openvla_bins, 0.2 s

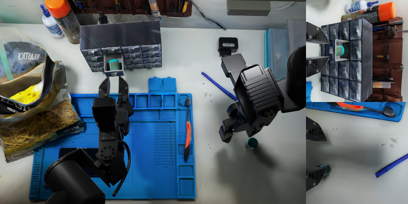R 224 83 806, 7 43 90, 97 -25 5, 53. L -102 -51 828, -5 -76 65, 100 -7 -1, 28. Camera 867, -3 -30 -95

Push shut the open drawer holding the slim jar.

146 132 127 128 128 128 127 127 110 133 128 127 129 71
